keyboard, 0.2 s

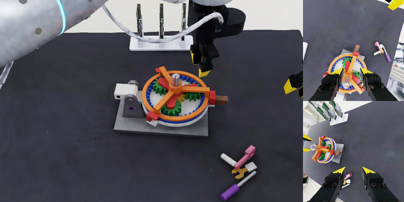R 318 517 476, -42 89 19, 91 40 12, 39. L 100 494 542, 0 100 0, 23 0 -97, 40. Camera 686, -2 75 66, 100 3 0

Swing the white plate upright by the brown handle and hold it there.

L> d17 f18 s3 e5 x5
